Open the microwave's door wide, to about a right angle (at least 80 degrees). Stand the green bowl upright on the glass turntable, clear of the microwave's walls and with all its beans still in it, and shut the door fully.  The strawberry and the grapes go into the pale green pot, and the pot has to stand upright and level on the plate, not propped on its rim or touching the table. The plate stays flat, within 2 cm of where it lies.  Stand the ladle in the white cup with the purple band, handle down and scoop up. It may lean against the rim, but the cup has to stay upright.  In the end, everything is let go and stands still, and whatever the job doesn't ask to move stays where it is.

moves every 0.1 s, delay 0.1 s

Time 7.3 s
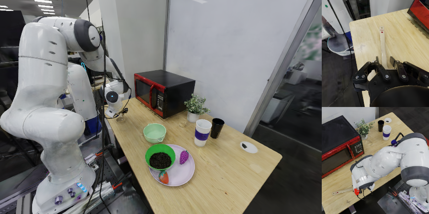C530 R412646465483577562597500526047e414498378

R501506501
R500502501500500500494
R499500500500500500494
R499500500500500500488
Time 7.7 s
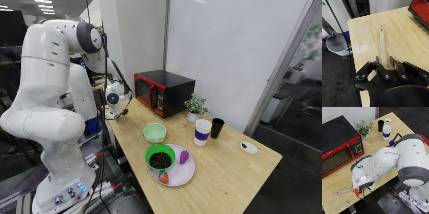C530 R413648465484577562597500525042e414500380

R499500500500500500493
R500500500500500500461
R500500500500500500467
R500500500500500500470
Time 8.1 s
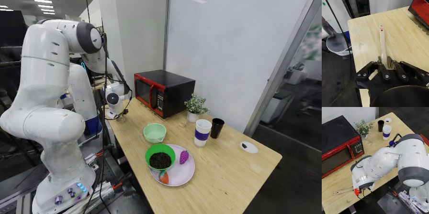C530 R412648465484577562597500526026e414500380

R500501500500500500477
R500501500500500500478
R500501500500500500478
R500495500
R500488500
R500472500
R500456499
R499451498
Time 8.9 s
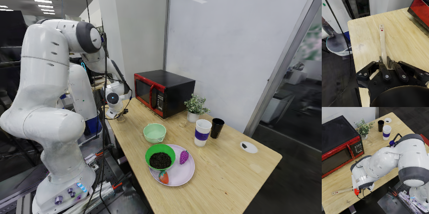C530 R413646466484576563597499526022e414499379

R500451495
R500464491
R501478488
R502489487
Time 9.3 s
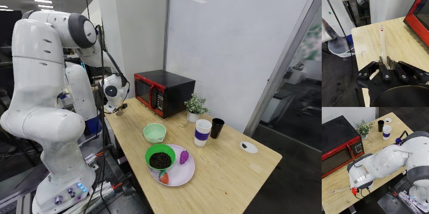C530 R412635469484576563597498526022e413494373

R502494487
R502495489
R501493490
R501493492
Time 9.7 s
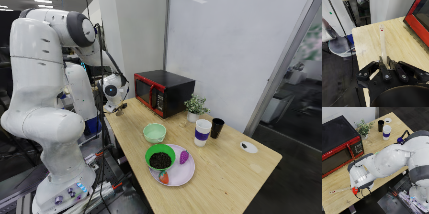C530 R412635467484576563597499526022e413493372

R501493495
R500495497
R500497499
hold
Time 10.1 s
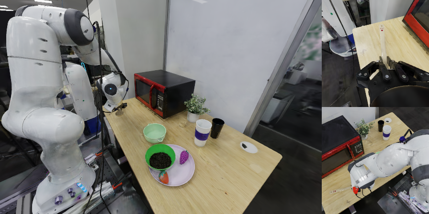C530 R412633465484577562597500525022e413492370

hold
R500502501
R500502501
R500502501
R500502501
R500502501
R500502501
R500502501
R507498497498499499490
R514494494497497498490
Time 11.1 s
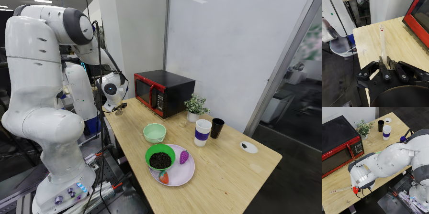C530 R413632465484577562597500526022e413492369

R525487488496496496490
R533481483496495495490
R537475479496495494490
R537471476496495494490
